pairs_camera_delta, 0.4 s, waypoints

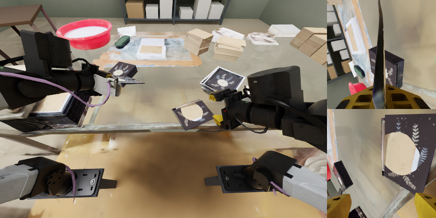R 189 -5 403, -32 -12 94, 29 93 22, 67. L -213 -116 425, 29 -29 91, -24 90 36, 4. Camera 461, 1 -58 -81

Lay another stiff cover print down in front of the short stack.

R: position x=+1 y=+1 z=+2 rotation rx=-0.4 ry=+0.4 rz=+0.1 grip=+1 | L: position x=-2 y=+2 z=+1 rotation rx=-11.6 ry=+10.8 rz=-35.3 grip=-4
